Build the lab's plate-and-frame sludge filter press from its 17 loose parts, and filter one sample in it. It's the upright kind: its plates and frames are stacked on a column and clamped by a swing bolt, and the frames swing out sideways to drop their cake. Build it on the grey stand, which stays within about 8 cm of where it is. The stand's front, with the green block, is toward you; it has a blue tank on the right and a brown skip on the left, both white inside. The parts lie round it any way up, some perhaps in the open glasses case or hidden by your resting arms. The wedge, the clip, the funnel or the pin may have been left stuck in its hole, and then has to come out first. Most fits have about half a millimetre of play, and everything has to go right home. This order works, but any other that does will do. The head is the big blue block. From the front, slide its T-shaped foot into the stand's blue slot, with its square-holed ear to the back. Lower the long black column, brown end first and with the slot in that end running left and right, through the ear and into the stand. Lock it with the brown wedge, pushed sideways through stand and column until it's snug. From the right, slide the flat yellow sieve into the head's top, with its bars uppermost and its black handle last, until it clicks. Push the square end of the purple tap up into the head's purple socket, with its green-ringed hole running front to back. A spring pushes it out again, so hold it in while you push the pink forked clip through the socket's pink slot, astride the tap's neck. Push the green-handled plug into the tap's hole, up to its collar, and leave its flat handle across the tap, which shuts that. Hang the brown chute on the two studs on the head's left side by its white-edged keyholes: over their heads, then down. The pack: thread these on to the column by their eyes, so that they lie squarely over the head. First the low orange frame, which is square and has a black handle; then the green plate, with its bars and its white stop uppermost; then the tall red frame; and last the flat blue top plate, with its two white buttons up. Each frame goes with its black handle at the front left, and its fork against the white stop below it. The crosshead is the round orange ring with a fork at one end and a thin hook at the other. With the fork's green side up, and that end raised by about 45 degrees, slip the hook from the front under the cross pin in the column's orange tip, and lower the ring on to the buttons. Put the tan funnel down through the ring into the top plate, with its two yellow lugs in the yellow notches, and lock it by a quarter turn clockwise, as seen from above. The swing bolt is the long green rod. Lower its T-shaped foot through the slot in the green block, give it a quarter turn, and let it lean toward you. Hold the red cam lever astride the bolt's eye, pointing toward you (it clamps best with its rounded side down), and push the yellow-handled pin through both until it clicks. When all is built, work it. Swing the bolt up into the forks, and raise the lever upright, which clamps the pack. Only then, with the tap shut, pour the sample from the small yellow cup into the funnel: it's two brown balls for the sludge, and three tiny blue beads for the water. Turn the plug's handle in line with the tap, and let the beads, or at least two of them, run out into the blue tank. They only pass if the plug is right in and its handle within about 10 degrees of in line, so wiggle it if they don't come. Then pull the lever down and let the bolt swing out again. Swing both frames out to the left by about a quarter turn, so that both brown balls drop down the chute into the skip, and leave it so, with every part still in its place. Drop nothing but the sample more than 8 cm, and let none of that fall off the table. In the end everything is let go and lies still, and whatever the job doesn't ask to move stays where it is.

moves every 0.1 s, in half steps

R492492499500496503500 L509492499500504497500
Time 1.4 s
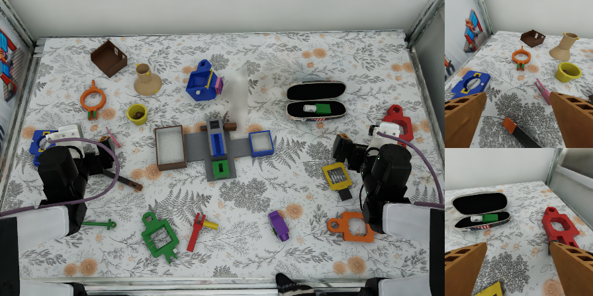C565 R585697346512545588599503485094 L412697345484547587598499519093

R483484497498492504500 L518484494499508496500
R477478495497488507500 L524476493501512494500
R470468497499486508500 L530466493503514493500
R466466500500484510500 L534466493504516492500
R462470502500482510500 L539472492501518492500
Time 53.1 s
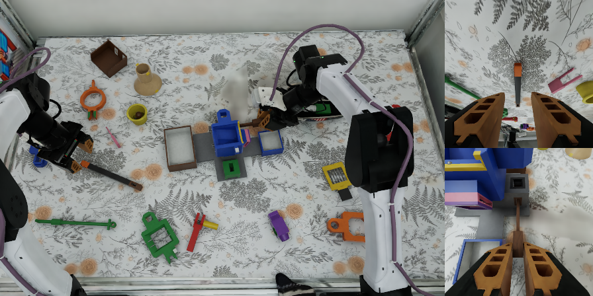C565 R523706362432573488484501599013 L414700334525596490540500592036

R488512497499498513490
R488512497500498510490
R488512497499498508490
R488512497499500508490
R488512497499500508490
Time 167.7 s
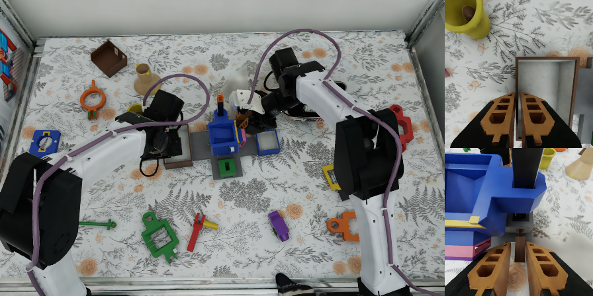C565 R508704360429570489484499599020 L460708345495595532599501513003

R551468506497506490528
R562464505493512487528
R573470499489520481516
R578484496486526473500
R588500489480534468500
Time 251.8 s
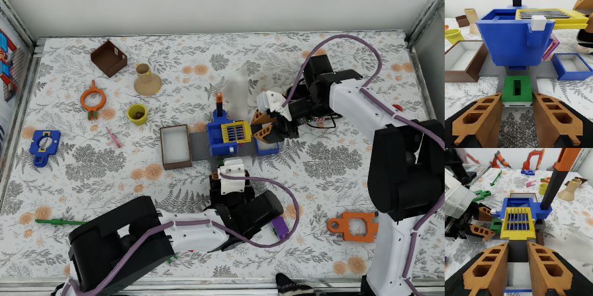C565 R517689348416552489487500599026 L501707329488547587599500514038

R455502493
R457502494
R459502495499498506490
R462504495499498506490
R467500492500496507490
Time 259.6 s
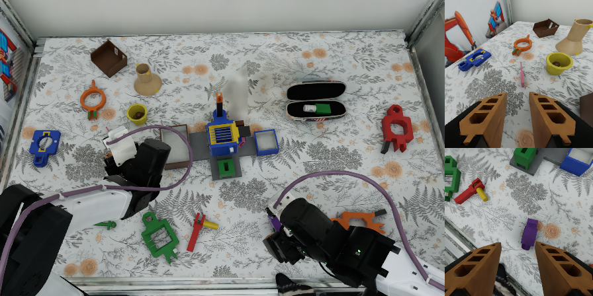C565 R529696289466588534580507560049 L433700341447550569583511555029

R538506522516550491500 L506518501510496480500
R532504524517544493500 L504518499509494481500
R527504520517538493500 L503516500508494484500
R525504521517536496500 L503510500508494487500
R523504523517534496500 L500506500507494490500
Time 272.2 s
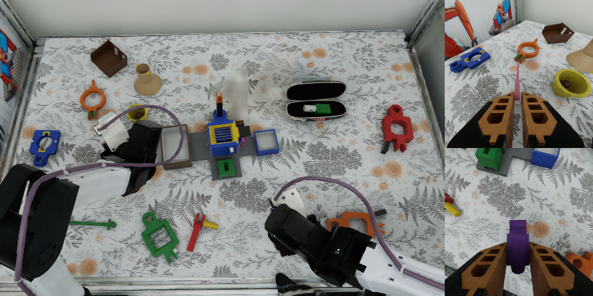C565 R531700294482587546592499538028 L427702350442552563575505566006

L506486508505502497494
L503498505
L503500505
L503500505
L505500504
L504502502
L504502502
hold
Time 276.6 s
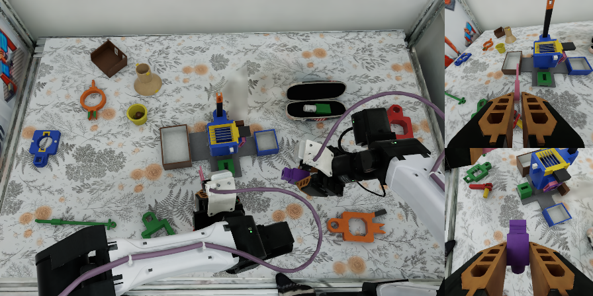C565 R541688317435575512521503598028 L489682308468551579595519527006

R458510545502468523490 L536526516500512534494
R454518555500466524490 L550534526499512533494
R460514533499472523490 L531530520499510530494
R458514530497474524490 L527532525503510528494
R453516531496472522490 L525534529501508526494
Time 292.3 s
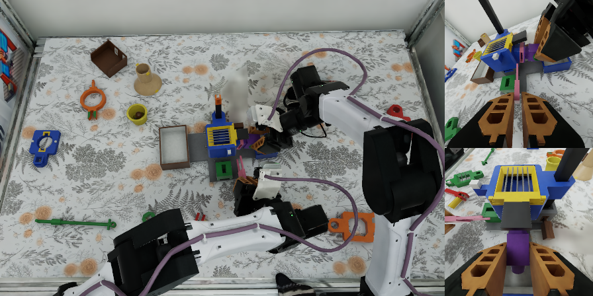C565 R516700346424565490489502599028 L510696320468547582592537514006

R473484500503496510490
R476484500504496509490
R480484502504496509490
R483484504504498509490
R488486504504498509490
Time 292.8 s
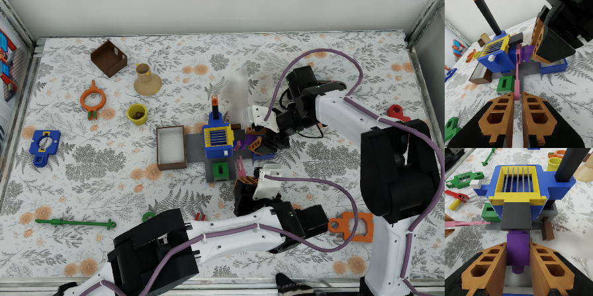C565 R514700345424565490489502599028 L510696320468547582592537514006

R489486505504498509490
R491486504501498509490
R492486503501498509490
R492486503501498509490
R492486503501498509490
R492486503501498509490
R492486503501498509490
R492486503501498509490
R492486503501498509490
R492486503501498509490
R492486503501498509490
R492492499501500509490
R491496494501502512490
R490500493501502512490
R490500493500502510490
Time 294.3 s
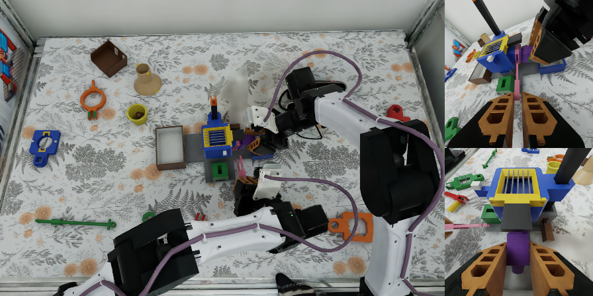C565 R513700345423563490489501599028 L510696320468547582592537514006

R494498495499502506490
R495496493
R495494493
R495492493
R493492493
R493494493
R490496493
R491496494
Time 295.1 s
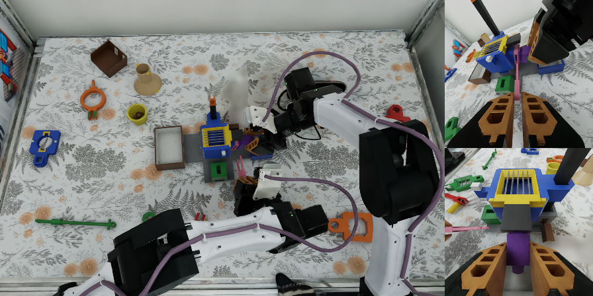C565 R512700345422562491489502599028 L510696320468547582592537514006

R493494493
R494492495
R495492493
R495490493
R495490493
R495490493
R495490493
R495492493
R497492495
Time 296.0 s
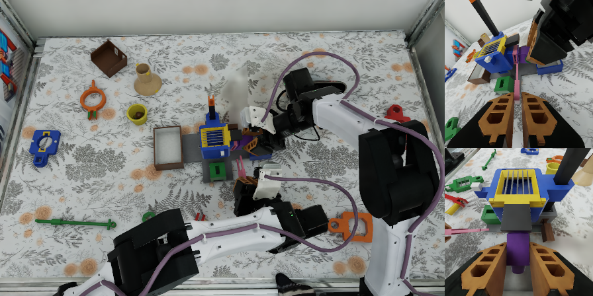C565 R511700345422562491490502599028 L510696320468547582592537514006

R497492495
R499492496
R499492496
R498492497
R498492497
R498492497
R498492497
R498492497
R499492498
R499492498
R499492498
R499492498 L498500501
R498492497 L496500501499502498494
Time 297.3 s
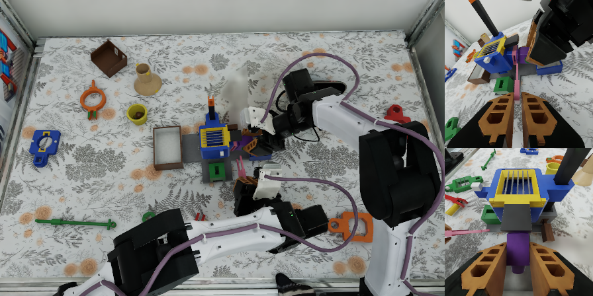C565 R511700345422562492490501600028 L510696320468547582592537514006

R498492497 L494502502
R498492497 L495500503
R498492497 L499498506499504496494
R498492497 L498500504
R499492498 L497500502
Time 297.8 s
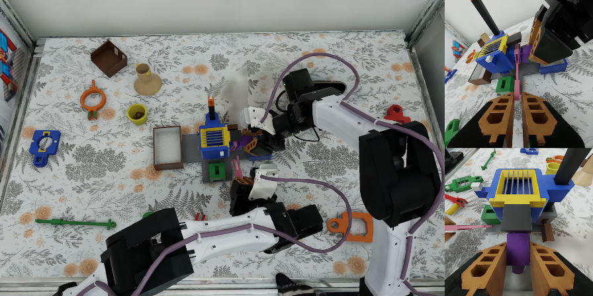C565 R511700345422563492490501600028 L508697320469547583592538513006

R499492498 L501500504499504496494
R497492500 L501500504499504496494
R497492500 L498500504499504496494
R497492500 L501500504498504494494
R497492500 L501500504498504494494
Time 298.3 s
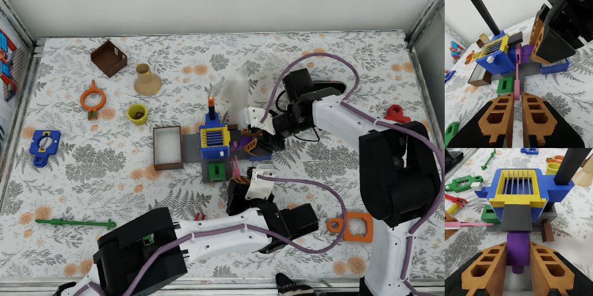C565 R511700345422563492490501600028 L507697321471547583592537511006

R497492500 L501502504498504494494
R497492500 L501502504499504496494
R497492500 L501502504499504496494
R497492500 L502502503500504493494
R497492500 L502500503500504493494
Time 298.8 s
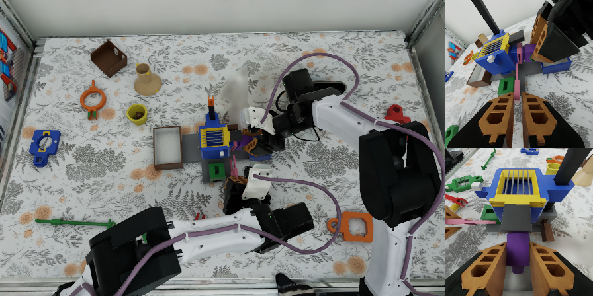C565 R511700345422563492490501600028 L505697321473548584593537509006

R497492500 L503500505500504493494
R496492498 L504500509498502494494
R496492498 L505500514
R496494498 L504500517
R496494498 L506500518
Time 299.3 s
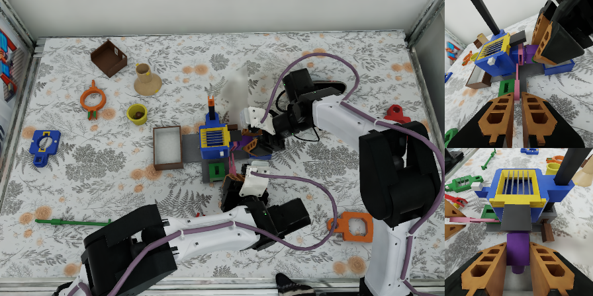C565 R511700345422563492490501600028 L504697323474549583593537508006

R496492498 L508500514
R496492498 L506500515
R496494498 L505498514
R496494498 L505498514
R496494498 L504498509
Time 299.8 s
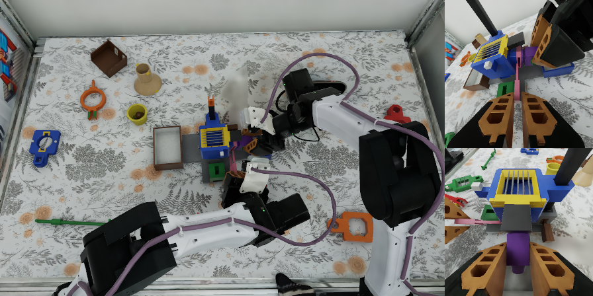C565 R511700345422563492490501600028 L505697324475549583593536507006

R496494498 L506498508
R496494498 L505498507
R496494498 L505498507
R496494498 L505498507
R496494498 L506498505
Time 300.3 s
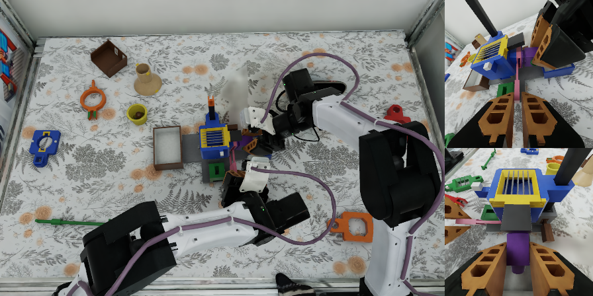C565 R511700345422563492490501600028 L505697325475549583593536507006

R496494498 L505500504
R496494498 L504500502
R496494498 L506500501
R496494498 L504500499
R496494498
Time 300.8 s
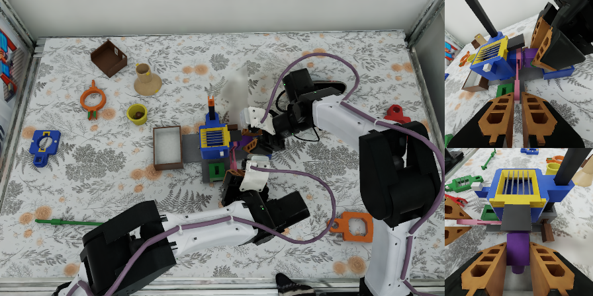C565 R511700345422563492490501600028 L505697325475549583593535507006

R496494498
R496494498
R496494498
R496494498
R496494498 L506498501
R496494498 L506496501
R496494498 L507494503
R496494498 L507494503
R496494498 L505496504
R496494498
R496494498
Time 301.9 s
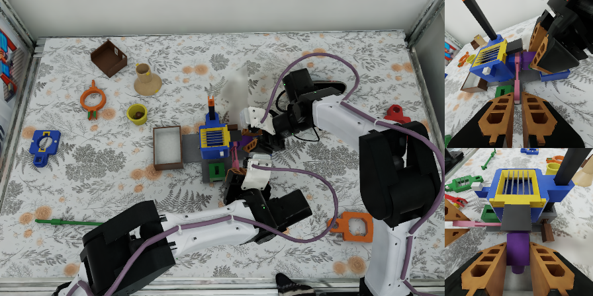C565 R511700345422563492490501600028 L506696326476549584594533507006

R496494498
R496494498
R496494498
R496494498 L498504501
R496494498 L497506500
R496494498 L497506500
R496494498 L497506500
R496494498 L497506500
R496494498 L497506500
R496494498 L497506500
R496494498 L497506500
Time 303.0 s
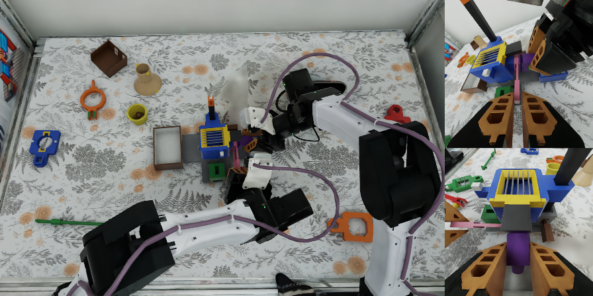C565 R511700345422563492490501600028 L507695326476549584594533507006

R496494498 L497506500
R496494498 L497508500502500503494
R496494498 L497508500504502502494
R496494498 L497508500507502503494
R496494498 L496508498507502503494
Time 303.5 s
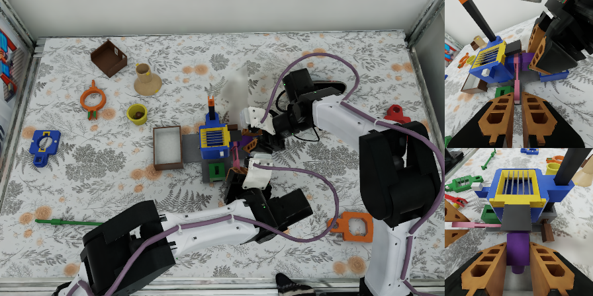C565 R511700345422563492490501600028 L507696326476549584594534507006

R496494498 L494508499510502503494
R496494498 L497506500513502501494
R496494498 L497504500513502501494
R496494498 L497498500514502500494
R496494498 L498496501516502498494
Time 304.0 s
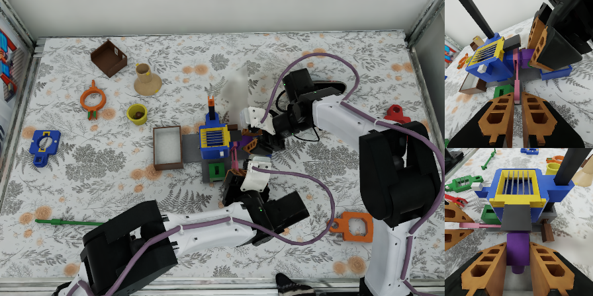C565 R511700345422563492490501600028 L506698326477548585593536506006

R496494498 L497494502517502500494
R496494498 L498490501518500497494
R496494498 L500488503518500497494
R496494498 L500488500518500497494
R496494498 L499490498516502498494
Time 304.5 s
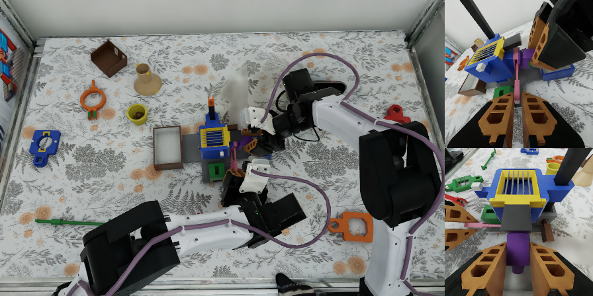C565 R511700345422563492490501600028 L505699327477544587593536506006

R496494498 L499490498516502498494
R496494498 L500488497518502497494
R496494498 L503484500517500496494
R496494498 L503482500514500495494
R496494498 L503482500512500496494
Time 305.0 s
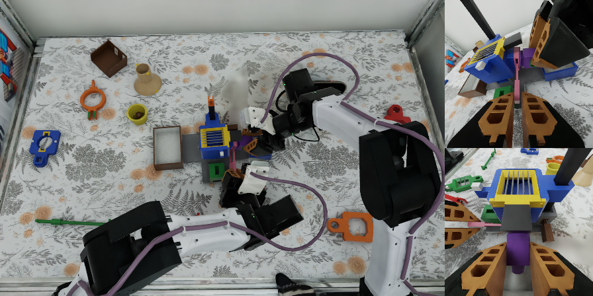C565 R511700345422563492490501600028 L504700327477541588592538506006

R496494498 L502482499511500495494
R496494498 L502482499513500493494
R496494498 L502482499511500492494
R496494498 L499480498510498493494
R496494498 L499480498510498493494
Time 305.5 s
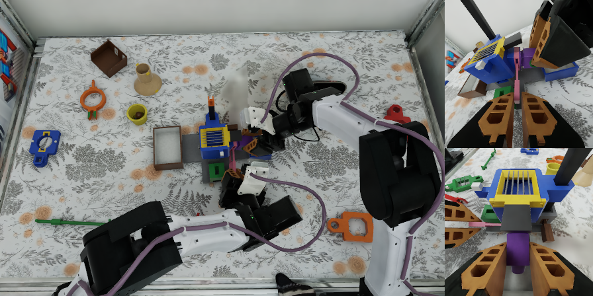C565 R511700345422563492490501600028 L504700327478540589592538506006

R496494498 L499480498508498494494
R496494498 L496478498508498494494
R496494498 L496480498508500494494
R496494498 L496480498508500494494
R496494498 L499478498508498494494
R496494498 L502474499508498494494
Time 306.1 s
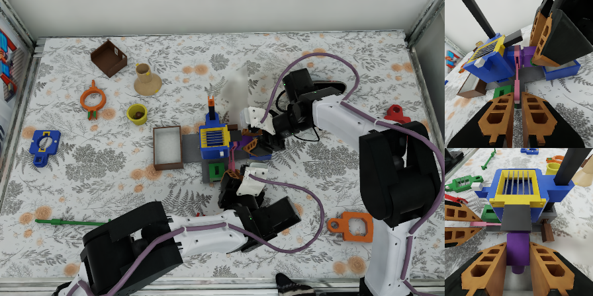C565 R511700345422563492490501600028 L504701327478539589592538506006

R496494498 L500474500508498494494
R496494498 L500474500508498494494
R496494498 L500478500505498494494
R496494498 L500486500
R496494498 L501486502
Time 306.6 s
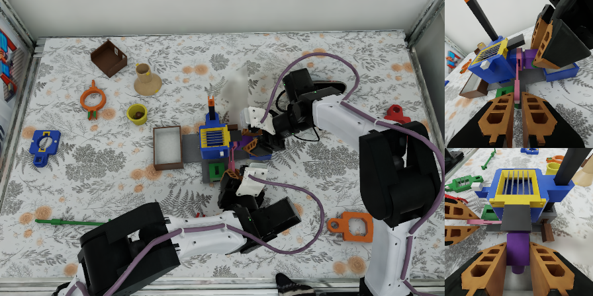C565 R511700345423563492490501600028 L504700327478538590593537507006

R496494498 L501486502
R496494498 L501486502
R496494498 L501488502
R496494498 L501488502
R496494498 L501488502
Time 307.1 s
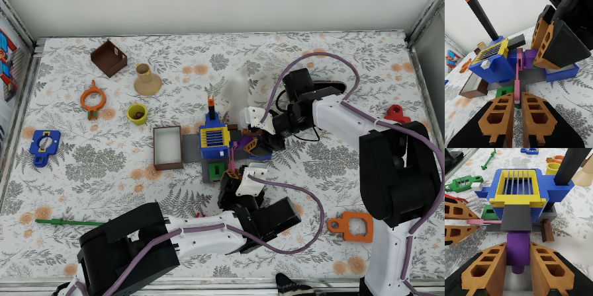C565 R511700345423563492490501600028 L504699327478538590593536507006

R495494496 L501490502
R495494496 L501490502
R497496495 L501490502
R497496495 L501490502
R497496495 L501490502
R497496495 L501492502
R497496495 L501492502
R497498495 L501492502
R497496495 L501492502
R497496495 L501494502
R497498495 L501494502
R497498495 L501494502
R497498495 L501494502
R497498495 L501494502
R497498495 L501494502
R497498495 L501494502
R497496495 L501494502
R495498496 L501494502
R494498495 L501494502
R497498495 L502496499
R497496495 L499498496501500502494
R497496495 L499500491
R495498496 L499502488498500504494
R497498495 L501498484500500503494
R497498495 L503494480501500502494
